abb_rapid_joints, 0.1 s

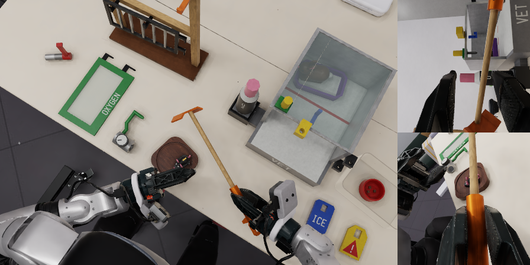R joints -25 -65 19 -14 75 44 44, 232 -77 101, 14 93 -35, 76 -32 -56, 17. L joints 15 39 -34 -38 77 2 12, 216 29 126, 74 -66 13, 14 -3 -99, 35. Camera 145 -36 849, 20 12 -97, 52 -85 0
T_ROB_R: MoveAbsJ [-25.2,-65.2,18.7,-14.2,75.2,43.9,44.3], vmax, fine, tool0;
T_ROB_R: g_MoveTo 16.9;
T_ROB_L: MoveAbsJ [14.8,39.4,-33.7,-37.7,77.1,1.9,12.4], vmax, fine, tool0;
T_ROB_L: g_MoveTo 35.3;

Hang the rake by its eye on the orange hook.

T_ROB_R: g_MoveTo 0.0;
T_ROB_L: MoveAbsJ [15.0,37.3,-36.4,-33.5,82.5,1.8,16.1], vmax, fine, tool0;
T_ROB_L: g_MoveTo 34.8;
